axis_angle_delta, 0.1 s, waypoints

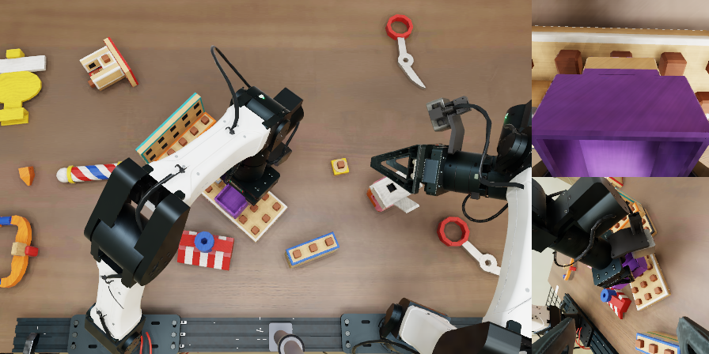R 253 -192 258, 32 81 -50, 30 -59 -75, 65. L 259 37 68, -20 16 -97, -66 -75 1, 52. Camera 32 -2 896, 29 -1 -96, 0 -100 1

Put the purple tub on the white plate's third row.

right position: 0.0 0.0 0.0; rotation: -0.85 0.51 -0.13 0.1; gripper: 6.6
left position: 0.0 0.1 -0.3; rotation: -0.59 -0.74 -0.32 0.3; gripper: 3.6
